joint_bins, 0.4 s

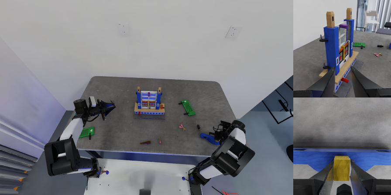R joints -42 86 54 -42 -8 -26, 237 -490 64, 23 -6 -97, -27 -96 0, 20. L joints 17 78 47 1 76 30, 342 229 243, 49 -86 -14, -87 -49 1, 22. Camera -105 -5 890, 64 3 -77, 5 -100 1

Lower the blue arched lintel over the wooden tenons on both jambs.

151 127 143 123 144 102 0 128 128 128 128 128 128 67
